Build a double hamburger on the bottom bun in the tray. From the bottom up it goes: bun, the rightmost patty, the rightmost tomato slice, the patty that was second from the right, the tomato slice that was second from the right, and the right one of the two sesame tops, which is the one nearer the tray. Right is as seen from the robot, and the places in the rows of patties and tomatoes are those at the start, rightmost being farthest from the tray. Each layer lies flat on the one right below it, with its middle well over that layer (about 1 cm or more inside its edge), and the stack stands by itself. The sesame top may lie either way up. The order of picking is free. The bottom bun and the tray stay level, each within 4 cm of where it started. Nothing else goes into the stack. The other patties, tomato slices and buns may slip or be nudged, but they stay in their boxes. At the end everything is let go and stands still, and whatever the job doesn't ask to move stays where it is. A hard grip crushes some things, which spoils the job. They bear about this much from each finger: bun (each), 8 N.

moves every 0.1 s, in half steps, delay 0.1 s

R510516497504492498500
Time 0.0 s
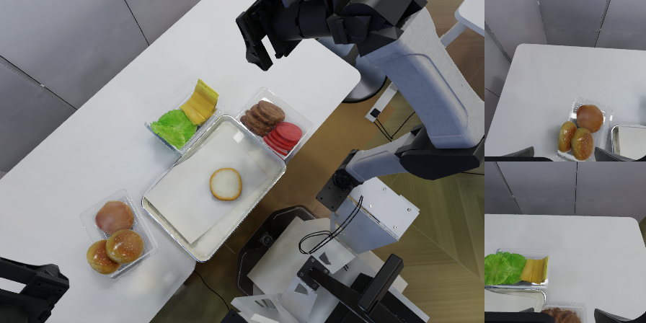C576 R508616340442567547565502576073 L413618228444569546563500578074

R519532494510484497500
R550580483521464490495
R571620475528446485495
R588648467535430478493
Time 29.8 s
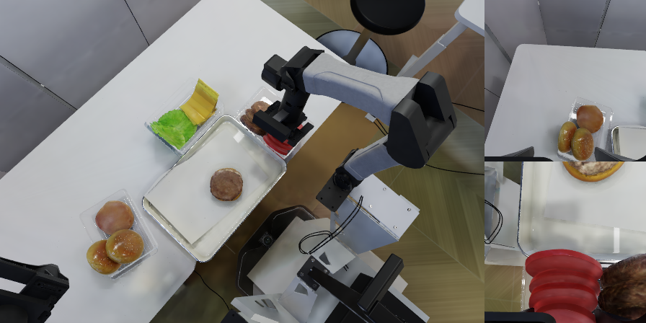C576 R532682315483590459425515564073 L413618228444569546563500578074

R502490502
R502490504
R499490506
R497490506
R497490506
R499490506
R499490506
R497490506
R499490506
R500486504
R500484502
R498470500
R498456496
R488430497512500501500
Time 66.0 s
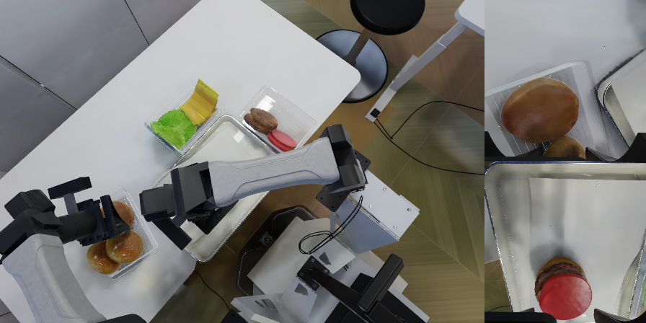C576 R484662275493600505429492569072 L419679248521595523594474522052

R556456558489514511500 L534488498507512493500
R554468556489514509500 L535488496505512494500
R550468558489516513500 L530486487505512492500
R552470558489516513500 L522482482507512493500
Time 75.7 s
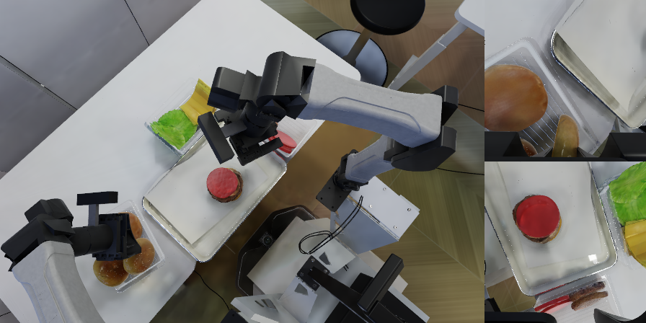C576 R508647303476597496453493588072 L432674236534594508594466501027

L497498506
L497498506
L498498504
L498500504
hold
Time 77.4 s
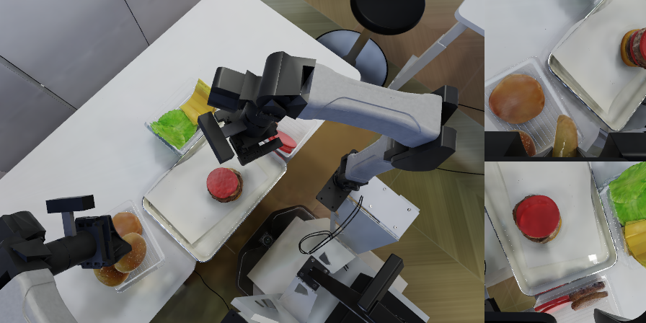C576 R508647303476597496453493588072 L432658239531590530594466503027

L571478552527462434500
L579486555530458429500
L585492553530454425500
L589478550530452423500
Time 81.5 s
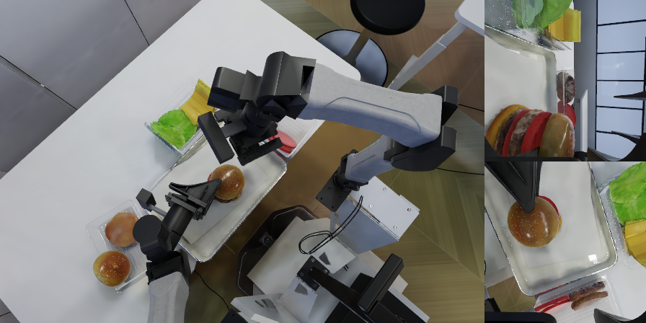C576 R508647303476597496453493588072 L485665277543526586521404519058

L507474513506504541500
L495474510509504533500
L485474506514502524500
L460472496514502518500
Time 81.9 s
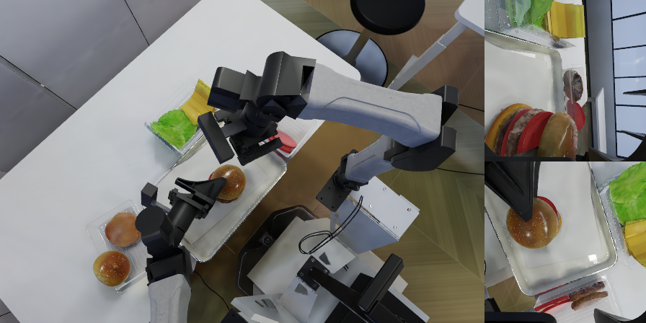C576 R508647303476597496453493588072 L487665277541536584533408523059

L437470485513500513500
L420454473511502511500
L413436471513502511500
L431396465521506512500
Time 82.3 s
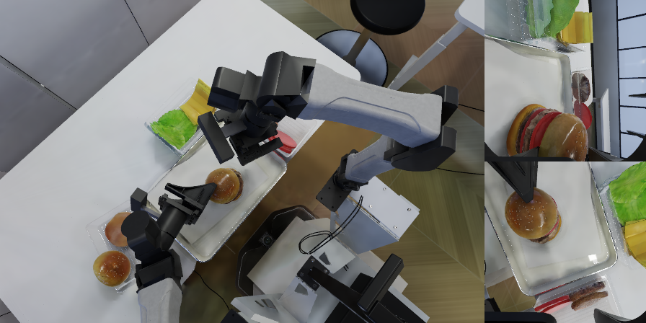C576 R508647303476597496453493588072 L477667272539541583533410529059

L448362460527508515500
L465362466529510515500
L474380475529508515500
L485420486523508512500
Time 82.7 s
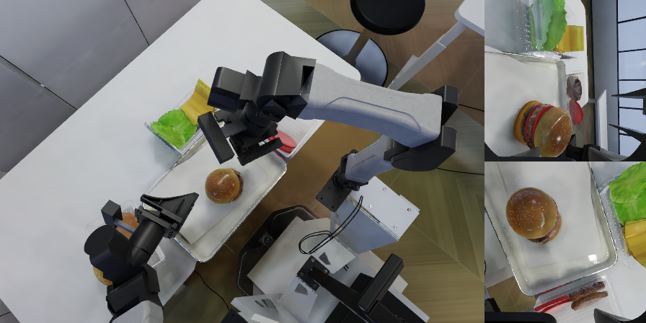C576 R508647303476597496453493588072 L471654266539539584534410526059

L491446491517506510500
L490454497515504510500
L490454499515504510500
L488454501515502510500
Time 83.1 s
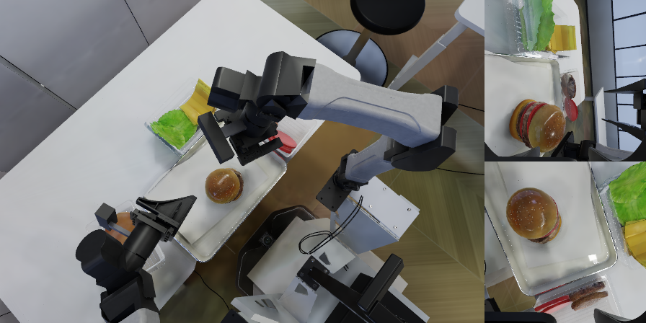C576 R508647303476597496453493588072 L471652265540537584535409524059

L488454501515502510500
L490460501513502509500
L496474500509502507500
L500490500
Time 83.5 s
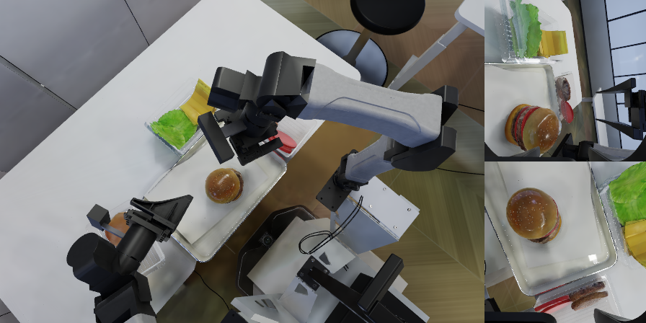C576 R508647303476597496453493588072 L469647265539534585538409518059

hold
hold
hold
R511500511500498502500 L491502491493500505500
R520500524498496502500 L482500480489500513500
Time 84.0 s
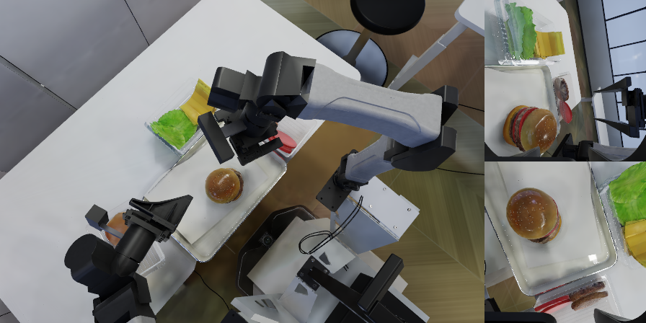C576 R508647303476597496454493588072 L470646264540535585538410519059

R546502555493486505500 L456494461480500532507
R566500575489474507500 L433488447476502552507
R581500589489466511500 L412488438474504572508
R577500591490458517500 L401496433471508581500
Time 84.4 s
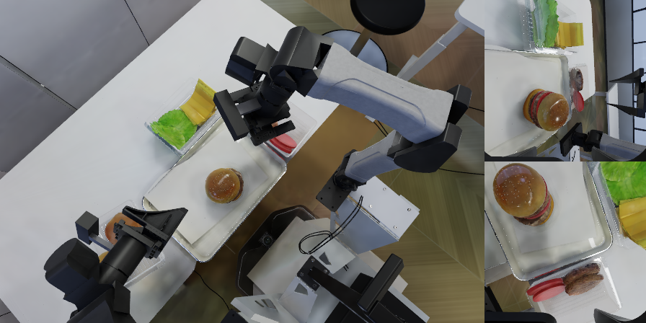C576 R517647314476597492455496589072 L465644255537552577545417534068

R569510586496454522500 L397516425463508583506
R562518581502454522500 L396534417457508580500
R551534566502454518500 L404558401452506575500
R544544557499456514500 L411570390448506571500
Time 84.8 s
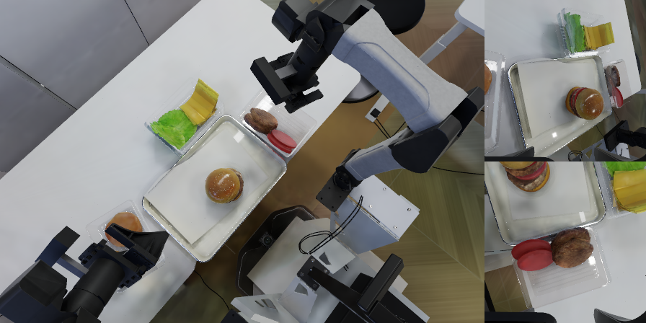C576 R531650331471595486446496584072 L454642242517574565571445544073

R537554552495460510500 L420572379449504567500
R535562552491462507500 L432574368447504563500
R524556537491468505500 L446582384453502549500
R515544526493474505500 L454584407460500538500
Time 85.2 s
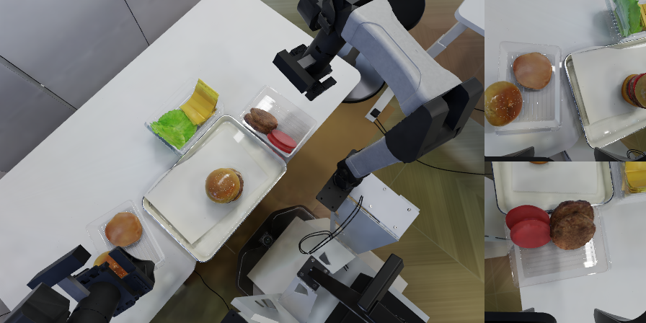C576 R540657340470593480436495576072 L443650225491587548585481550073

R501524510495480506500 L466572438471500523500
R496516504496486504500 L480560460481500512500
R494514499496490502500 L489540475487500505500
R494512499496494502500 L496528481490500501500
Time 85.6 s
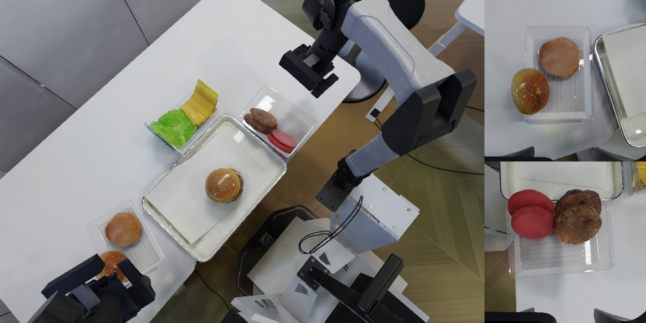C576 R542660343470593478430495571072 L438658217480590539586497550073

R496512498494496501500 L499522486492498501500
R496512498494496501500 L501520488492498499500
R496510498 L501522488492498499500
R498506498 L501520490494498499500
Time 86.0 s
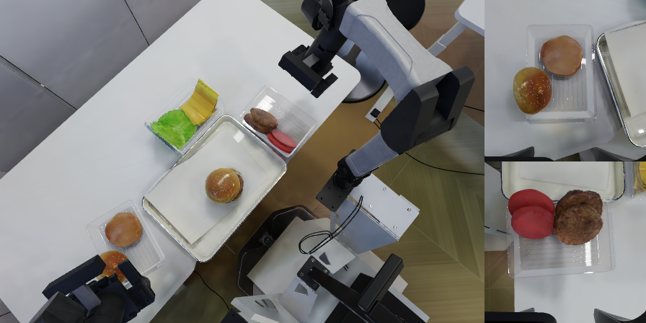C576 R541661343470592476429495570072 L438659216479590538586499550073

L501518492
L501510494
L500504498
hold
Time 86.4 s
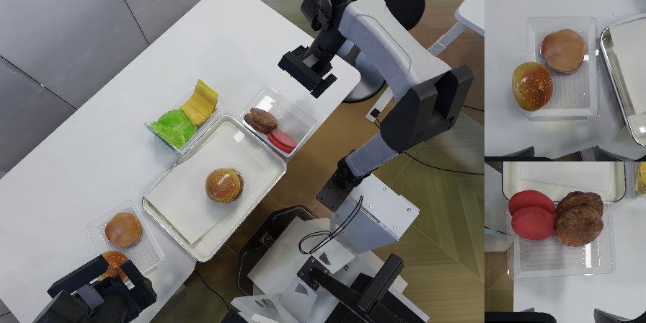C576 R541661343470592475428495569072 L438661215479591536586500551073

hold
hold
R500512500 L500516500
R498526498496498500500 L500530502
R496548496494498497500 L500556498
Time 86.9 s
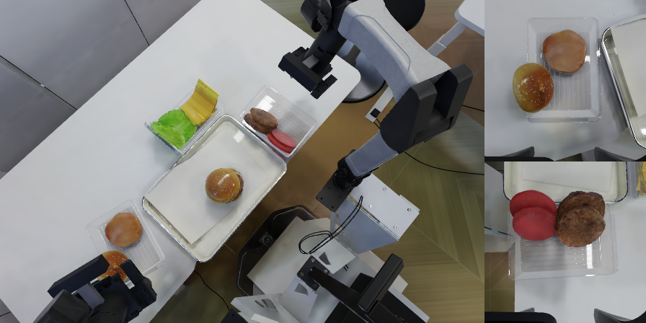C576 R541663342471592473428497569072 L437663216478591536586500551073

R494562495494496497500 L500572498
R493568491492496497500 L500576498
R491566491492494499500 L500570500496498496500
R487550491494496499500 L495552506
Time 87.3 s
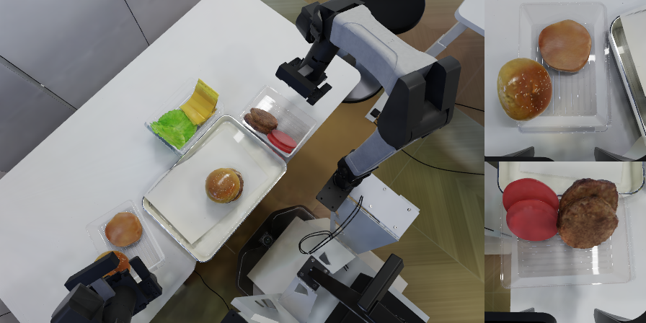C576 R542673341472591470428501569072 L437674216477590537586501551073

R485536486 L493542509494498495500
R481520486 L490528515496498496500
R479512486 L490520519496500496500
R479504488 L490514523497498494500
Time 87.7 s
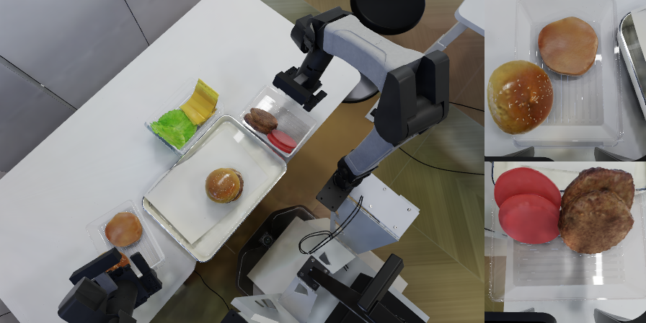C576 R540680339473590467426503567072 L434679218477590537586501551073

R481498488 L487508527496498496500
R483494488 L482498536
R481492488 L475488544
R483490490 L475486546
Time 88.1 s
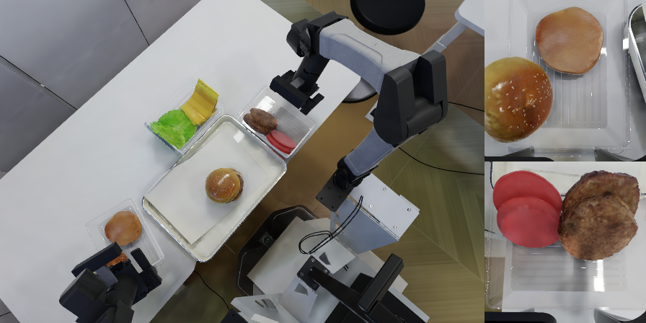C576 R539681338474590466426504567072 L433682219479592533586501552073

R483488492 L475488544
R494482501506502503500 L482488534
R501478510506500503500 L487488527
R506452517508502505500 L499478512
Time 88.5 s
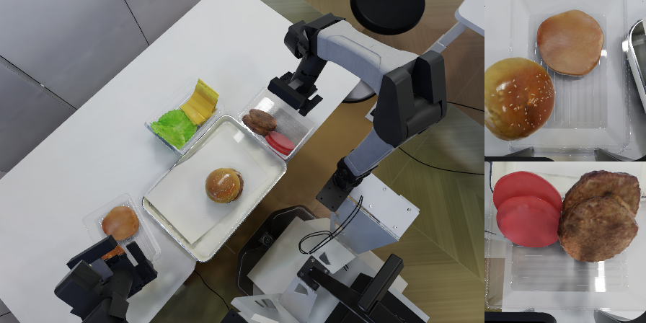C576 R538682337474590465426505567072 L431682222479592534586501552073

R509426527512502505500 L506468503
R506396539521502508500 L508438497
R502380542527502509500 L506404497508500503500
R500394534527502509500 L497394506511500507500
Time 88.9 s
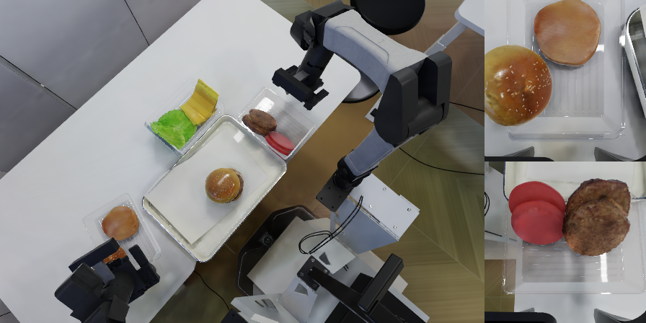C576 R541673338474590465428506569072 L434679219482593531586500552073

R501420530527502509500 L493404511511500507500
R502444520522502504500 L493426507508500505500
R502454516518502504500 L495442506506500503500
R502454516518502502500 L495450506506500503500
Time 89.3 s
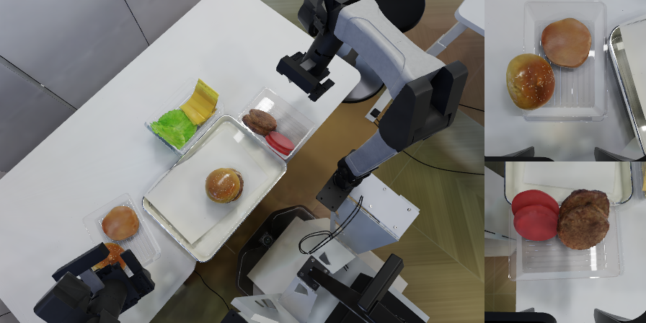C576 R541664341470591471429499570072 L435667219480592532586500552073

R502458514518502502500 L493452505508500505500
R503462512516500502500 L493454505508500505500
R503466510516500502500 L493456505508500505500
R503468512514502501500 L495458506506500503500
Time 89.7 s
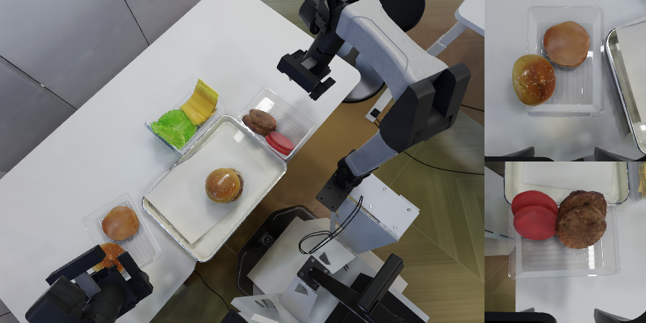C576 R541663341470591472429498570072 L435662218480592533585501552073

R503468512514502501500 L495458506506500503500
R503470512514502501500 L493460505506500503500
R503474510512500501500 L493468507506500503500
R502484504508502501500 L493474507506500503500
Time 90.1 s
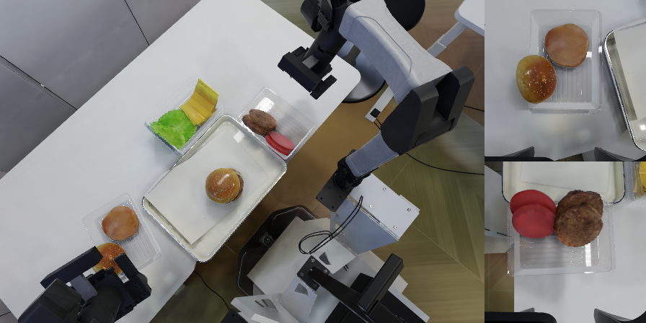C576 R541660342469592477429493570072 L435659218479592533585501552073

R502496502 L495478508506502503500
L495478508506502503500
L495478508506500503500
L495478508506500503500
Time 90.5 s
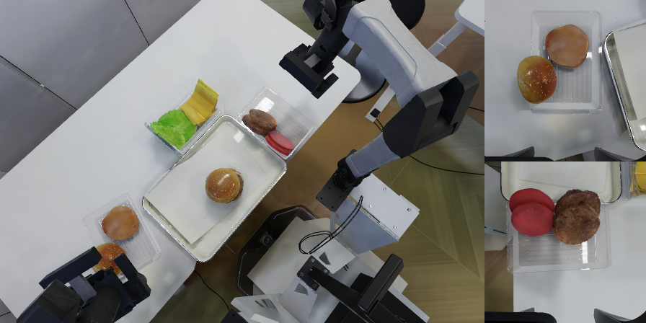C576 R541659342469593479429492570072 L435659218479592533585501552073

L495480508
L500488504
L502494502
hold
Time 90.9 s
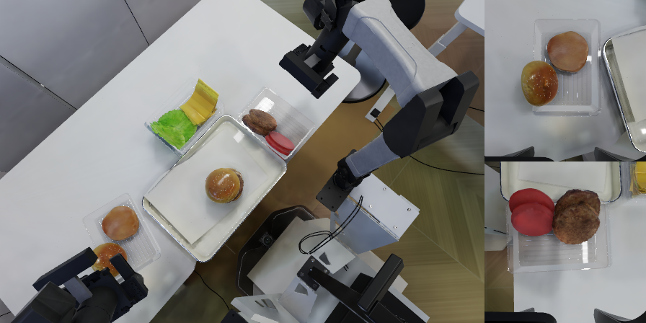C576 R541659342469593479429492570072 L434657218478591534585501552073

hold
hold
L498514504
L493530505
L491560511
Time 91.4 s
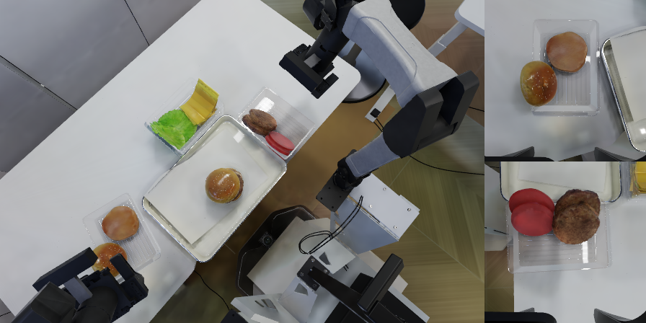C576 R541659342469593479429492570072 L434656219477591536586501552073

L495592508496500496500
L506586499491500491500
L506590499491500489500
L499598506491500491500
